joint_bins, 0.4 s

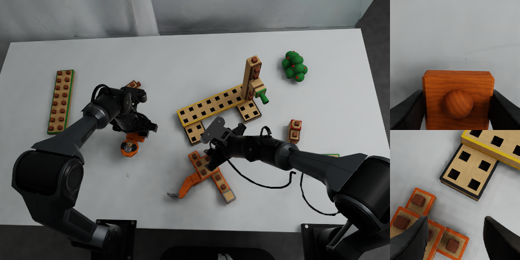R joints 45 103 -49 41 10 -45, 264 7 73, 29 49 -82, 79 -60 -8, 53. L joints -10 104 -61 2 52 2, 317 252 61, 1 -1 -100, -22 -98 0, 58. Camera -2 -2 869, 37 8 -93, 2 -100 -8

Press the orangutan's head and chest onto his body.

120 121 145 133 102 145 136 92 130 119 128 137 57 42
